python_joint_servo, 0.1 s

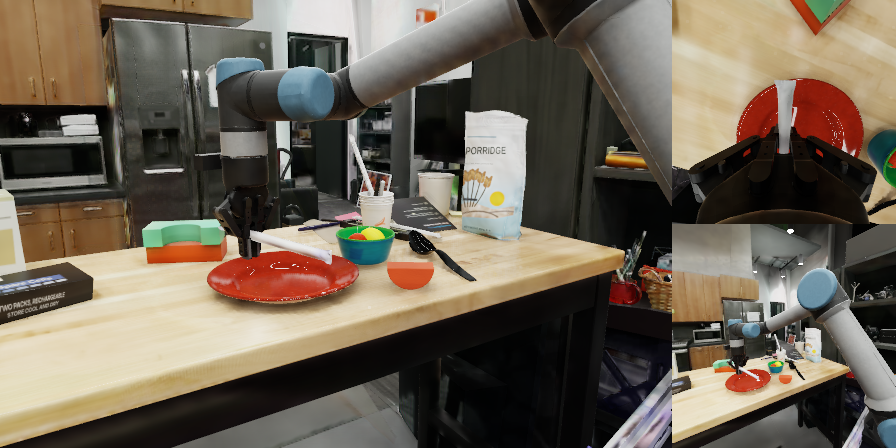R joints -166 -57 78 -110 -90 6, 645 292 71, 0 0 -100, 13 -99 0, 11. Camera -35 723 292, 71 -66 -23, -68 -73 -1
arm.servo_j([-2.906, -1.000, 1.356, -1.922, -1.575, 0.104])
arm.gripper.move(0.011)

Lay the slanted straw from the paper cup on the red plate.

arm.servo_j([-2.906, -0.998, 1.357, -1.926, -1.575, 0.103])
